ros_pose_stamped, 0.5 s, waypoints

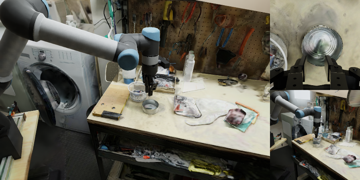R 739 -128 110, -2 -7 -100, 1 -100 7, 26. Camera 391 -807 668, 30 75 -59, 93 -37 0
pose: {position: {x: 0.7389, y: -0.1281, z: 0.1103}, orientation: {x: 0.999, y: 0.003, z: -0.011, w: 0.036}}
gripper: {position: 0.0262}

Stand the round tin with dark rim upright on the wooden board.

pose: {position: {x: 0.7479, y: -0.1885, z: 0.0775}, orientation: {x: 0.992, y: 0.130, z: -0.001, w: 0.001}}
